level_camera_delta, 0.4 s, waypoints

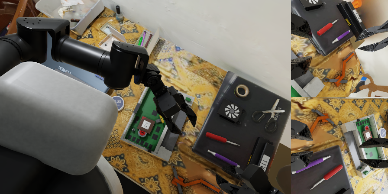R 244 873 38, -39 82 42, 73 0 69, 23. L 142 882 187, 52 69 -50, -83 27 -48, 42. Camera 977, 0 95 32, 100 0 0

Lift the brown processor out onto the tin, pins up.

R500500500500500500501 L432497514545548519519
